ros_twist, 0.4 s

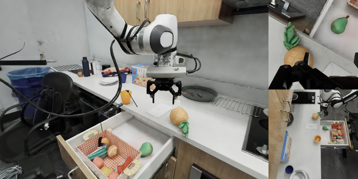R 638 -50 341, 3 -4 -100, -53 85 -5, 83. Camera 175 -341 616, 65 67 -37, 72 -70 0

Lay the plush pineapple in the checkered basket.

twist: {linear: {x: 0.118, y: -0.072, z: 0.013}, angular: {x: 0.00, y: 0.00, z: 0.28}}
gripper: {position: 0.088}
